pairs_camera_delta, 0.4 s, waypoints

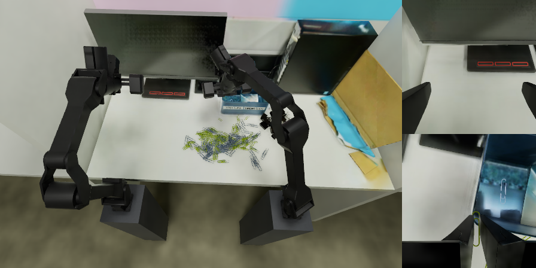R 95 -166 907, -6 17 98, 99 -14 8, 4. L -277 -182 765, 1 -30 95, 100 4 0, 86. Camera 830, 0 -51 -86

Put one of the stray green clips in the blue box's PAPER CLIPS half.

R: position x=+52 y=-10 z=+69 rotation rx=-7.4 ry=+3.1 rz=+3.5 grip=-4 | L: position x=+0 y=+0 z=+0 rotation rx=+0.1 ry=+0.0 rz=+0.1
